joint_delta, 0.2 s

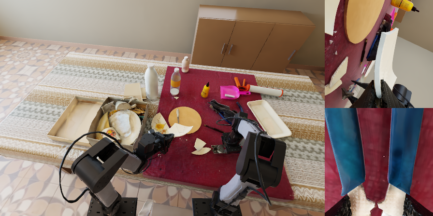R joints -20 98 59 -50 0 64, 273 -334 29, 2 -2 -100, -100 -9 -2, 49. L joints -36 96 22 59 11 -108, 308 -36 99, 65 -71 -26, 43 7 90, 7. Camera -90 16 820, 63 0 -78, 1 -100 1

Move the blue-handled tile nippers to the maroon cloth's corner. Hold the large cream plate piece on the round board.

R453426515419497409457 L500500500500500500493
